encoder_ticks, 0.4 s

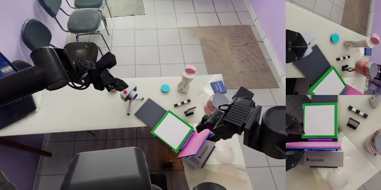R joints 145 -49 -149 -145 164 18 -59, 239 -322 249, 4 4 -100, -66 -75 -5, 35. L joints -103 44 -97 -106 77 44 -23, 477 -2 218, 13 -63 -77, -98 -21 0, 0. Camera 81 -72 919, 45 -2 -89, -4 -100 0
3696,1490,356,398,3916,2258,1380,35,874,2548,942,841,2928,2548,1787,0

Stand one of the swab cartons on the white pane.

3656,1521,328,430,3844,2318,1331,36,874,2548,942,841,2928,2548,1787,0
